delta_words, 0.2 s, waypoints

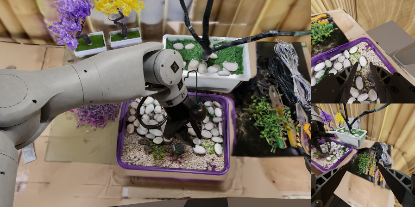R 386 652 154, -32 59 74, 92 0 40, 82. L 112 752 201, 42 79 -45, -59 -14 -80, 36. Camera 827, 0 92 38, 100 0 0

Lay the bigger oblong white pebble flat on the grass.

L right 4 down 9 near 5 tipaway 0
